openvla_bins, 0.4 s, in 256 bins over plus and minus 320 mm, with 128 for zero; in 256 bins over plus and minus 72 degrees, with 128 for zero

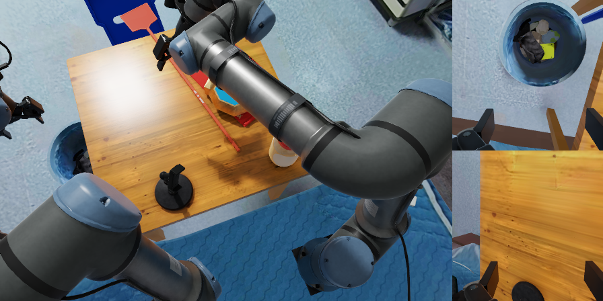R -140 -223 881, -45 51 73, 77 -20 61, 84. L -565 -62 927, 0 35 94, 86 -48 18, 88. Camera 1046, 0 -35 -94

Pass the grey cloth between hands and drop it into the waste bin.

128 128 128 128 128 128 247 128 128 129 128 128 128 255
